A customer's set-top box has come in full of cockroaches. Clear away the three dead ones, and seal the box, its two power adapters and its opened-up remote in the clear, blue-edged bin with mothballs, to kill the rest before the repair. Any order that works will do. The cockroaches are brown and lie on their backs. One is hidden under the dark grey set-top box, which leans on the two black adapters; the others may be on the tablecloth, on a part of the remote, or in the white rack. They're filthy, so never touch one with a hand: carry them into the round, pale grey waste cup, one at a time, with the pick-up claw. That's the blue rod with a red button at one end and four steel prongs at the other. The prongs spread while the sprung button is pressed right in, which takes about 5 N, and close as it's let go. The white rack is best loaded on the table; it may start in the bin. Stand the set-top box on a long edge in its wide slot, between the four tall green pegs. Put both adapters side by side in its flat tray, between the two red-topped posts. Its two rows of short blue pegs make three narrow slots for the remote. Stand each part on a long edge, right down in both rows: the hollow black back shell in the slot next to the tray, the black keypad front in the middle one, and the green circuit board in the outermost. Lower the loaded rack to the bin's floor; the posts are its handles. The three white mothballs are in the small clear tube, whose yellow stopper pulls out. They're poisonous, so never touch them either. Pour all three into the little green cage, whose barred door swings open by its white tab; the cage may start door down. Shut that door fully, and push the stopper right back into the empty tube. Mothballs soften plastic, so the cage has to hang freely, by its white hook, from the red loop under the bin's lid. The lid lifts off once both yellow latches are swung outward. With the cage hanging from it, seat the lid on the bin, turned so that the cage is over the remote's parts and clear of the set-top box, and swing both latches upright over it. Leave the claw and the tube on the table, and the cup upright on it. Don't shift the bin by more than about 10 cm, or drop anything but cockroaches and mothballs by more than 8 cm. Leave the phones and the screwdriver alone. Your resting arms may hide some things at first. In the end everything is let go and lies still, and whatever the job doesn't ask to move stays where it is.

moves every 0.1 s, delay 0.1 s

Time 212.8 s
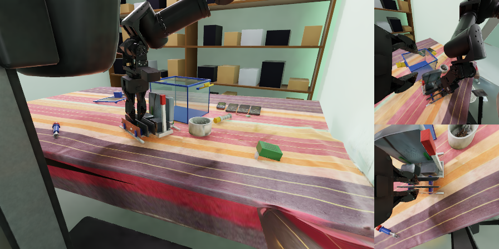C522 R452568424491599510426500433015e526460412 L449505459574567498435570471064e322436436

R500488502500500500521
R500486501500500500521
R500483503501500500516
R500487502500500500506
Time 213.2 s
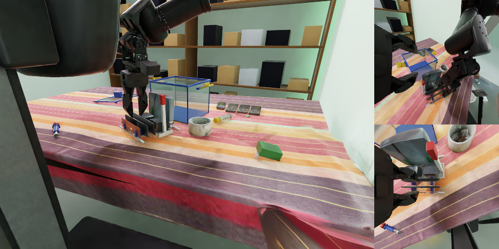C522 R452564424491599510425500433032e526457412 L449505459574567498435570471064e322436436

R500493502
R500497502
R500499502
R500499502
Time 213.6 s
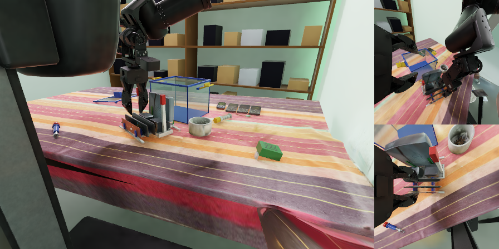C522 R452561424491599510425500433036e527455412 L449505459574567498435570471064e322436436

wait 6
R501498500e501497500
R503495500501499500500e501489501
R507491499501497500500e500477502
R513488499500496499500e499465502
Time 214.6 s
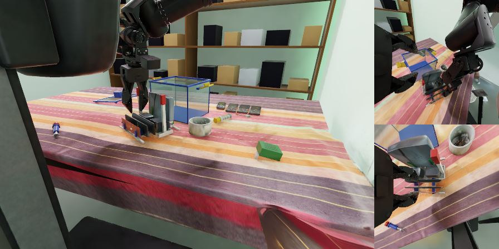C522 R452560425490599510426500433036e527452412 L449505459574567498435570471064e322436436

R518484501500496498500e498455501
R523480500500497498500e497448497
R528478498500498498500e497442492
R532476498500499497500e495440487
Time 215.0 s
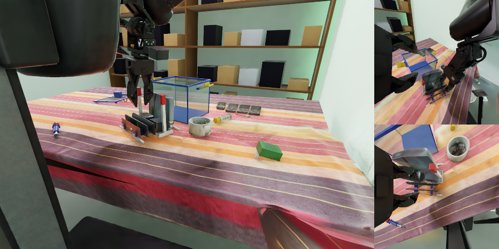C522 R458553424490599509429499429036e526434411 L449505459574567498435570471064e322436436

R534475498500500497500e493441483
R533474498500502497500e492444479
R532475497500503498500e491449476
R528477497500503499500e491456475
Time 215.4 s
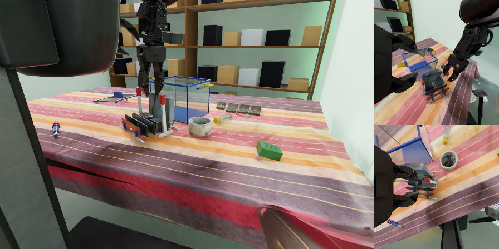C522 R469543422492599507428499430036e524413405 L449505459574567498435570471064e322436436

R524480498500503499500e492465477
R517484499501503499500e494474482
R511490499e496485488
R505496498e498494495
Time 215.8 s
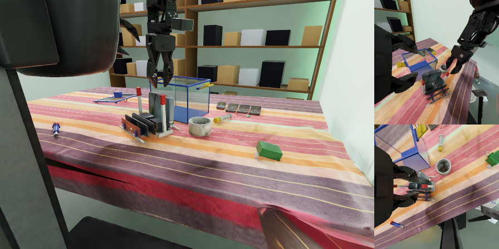C522 R477536422493599508426500433036e521400397 L449505459574567498435570471064e322436436

R502500499
hold
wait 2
L501504503499499501500e504499503
L502515510495496507500e514494512
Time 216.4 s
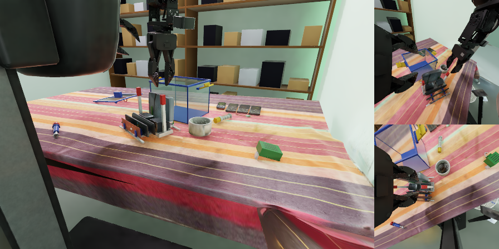C522 R478535422493599508426500433036e521398396 L449505459574568498435570471064e323436437

L503529515491492515500e530489524
L505539515488489521500e544486532
L506544506486489524500e555487534
L506545494484489526500e563491533
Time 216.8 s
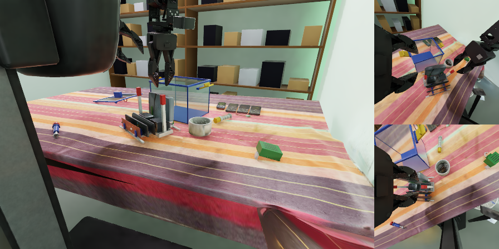C522 R478535421493599508426500433036e521398396 L449517464557582496427548452064e335432445

L505542481484490526500e565496528
L505534471485493523500e561500521
L504524469488496519500e550503514
L504514479493498512500e533503508
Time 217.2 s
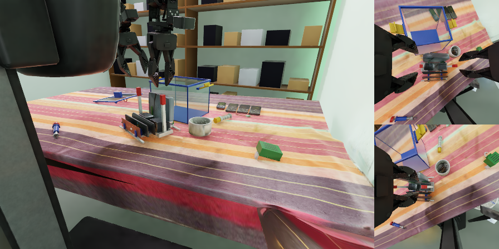C522 R478535421493599508426500433036e521398396 L449533456527594481425509435064e357430455

L504505490497499504500e515502503
L502501498
hold
hold
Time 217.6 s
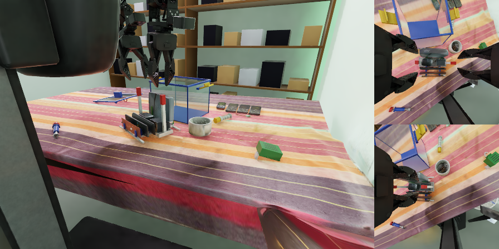C522 R478535421493599508426500433036e521398396 L450535453521595477425500433064e364431457

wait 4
R500505500 L501505500500500500470
R500509500 L501510501500500500470
R501511499 L500512500500500500476
R501510501 L499512500500500500491
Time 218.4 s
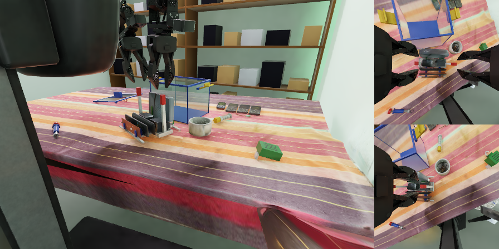C522 R478537421493599508426500433036e521400397 L451537453521595477426501433039e365432457

R501510501e508513506 L499511499
R501508501e509513505 L499510500
R499507500 L499509500
R499506501 L498508500
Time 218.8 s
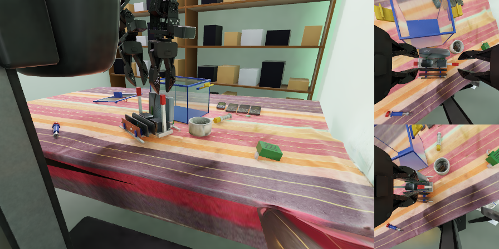C522 R478541421493599508426500433036e523404400 L451541453522595477426501433035e365434458

R499506502 L498507499
R500505502 L499507499
R501505501 L499506499
R501505501e506509502 L499506500
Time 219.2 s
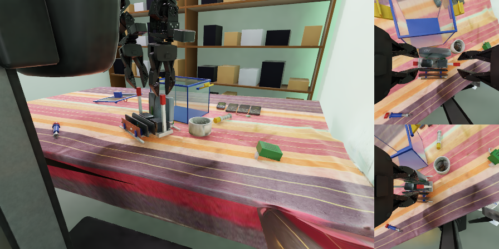C522 R478543421493599508426500433036e523406401 L451543453522595477426501433035e366435458

R500505501e507510502 L499506500
R498504501 L499506500
R499504502 L499506499
R500504502 L499506499
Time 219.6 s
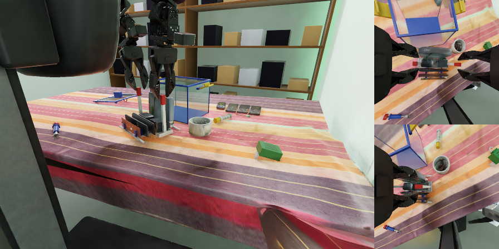C522 R478546421493599508426500433036e525409402 L451545453522595477426501433035e366436458

R500504502 L498506499
R501504501 L498506500
R501505501 L499506500
R501505501 L499506500
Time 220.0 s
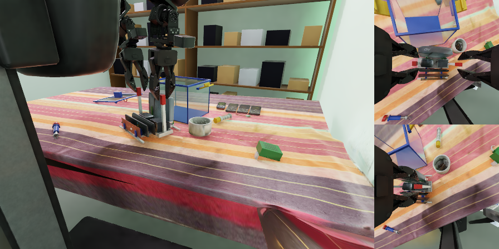C522 R478547421493599508426500433036e525410403 L451547453522595477426501433035e367437459

R500503501500500500464 L499504499500501501466
R500501502500500500464 L499502499500500501466
R500500502500500500474e504503499 L499501500500500500474
R500499501500500500485e504503499 L499501501500500500485
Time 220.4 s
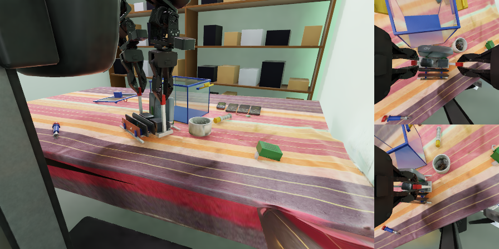C522 R478548421493599508426500433016e525411403 L451548453521595477426500433016e367438459

R500500501500501500484 L499501501500500500485
R500500501500501500484 L499501500500500500485
hold
hold
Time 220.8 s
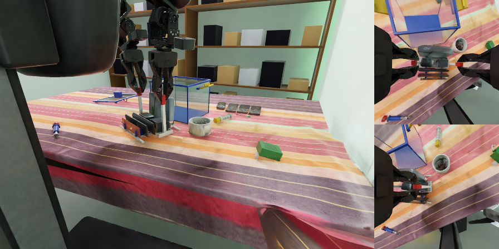C522 R478548421493599507425500433016e526411403 L451548453521595477426500433016e367437459

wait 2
R500494501 L499495501
R500488501 L499488501
R500483502 L499484501
R501482502 L500482502
R501483502 L500482502
